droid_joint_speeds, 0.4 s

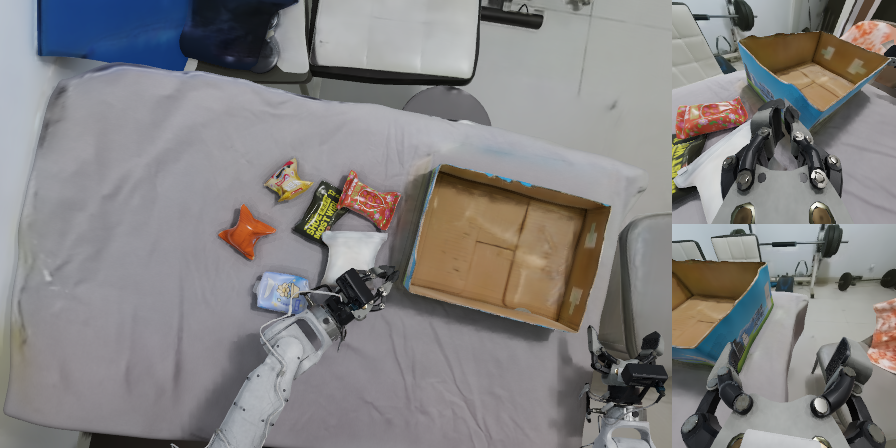R joints -97 -58 100 -82 -60 -19 -7, 474 -439 93, 98 11 -17, 11 -99 -3, 120. L joints 79 -84 -70 -77 82 -25 4, 493 21 101, 72 -68 -13, -67 -74 10, 0. Camera 509 142 1334, 4 0 -100, 19 -98 0

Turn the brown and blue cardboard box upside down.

[0.13, 0.00, -0.06, 0.14, -0.03, -0.02, -0.04, 0.00, -0.14, 0.00, 0.05, 0.23, 0.03, -0.11, 0.14, 1.00]
